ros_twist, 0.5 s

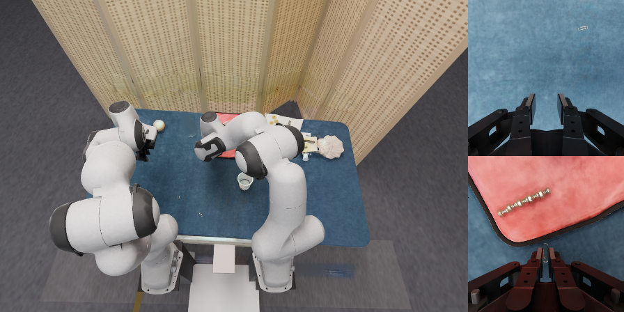R 502 36 52, 1 0 -100, -45 -89 -1, 7. L 393 325 232, 0 -1 -100, -100 6 0, 28. Camera -196 -44 1231, 51 -2 -86, -1 -100 2

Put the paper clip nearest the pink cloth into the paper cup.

right_twist: {linear: {x: -0.134, y: -0.149, z: 0.056}, angular: {x: 0.00, y: 0.00, z: -0.01}}
right_gripper: {position: 0.000}
left_twist: {linear: {x: -0.001, y: 0.001, z: 0.000}, angular: {x: 0.00, y: 0.00, z: 0.00}}
left_gripper: {position: 0.028}
